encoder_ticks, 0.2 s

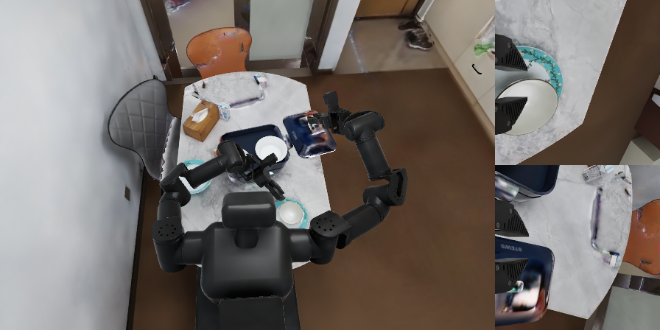R joints -66 -64 40 -92 -74 67 7, 629 -345 271, 65 29 -70, 42 -91 0, 27. L joints -61 15 -66 -95 62 70 -32, 299 -179 112, -36 -64 -68, -89 1 46, 32. Camera -187 13 1293, 49 -3 -87, -4 -100 1
1300,1322,2506,1002,1207,2809,2129,27,1348,2224,1296,969,2750,2841,1690,32

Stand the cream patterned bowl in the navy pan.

1300,1322,2506,1002,1207,2809,2129,27,1361,2181,1276,1011,2727,2819,1699,32
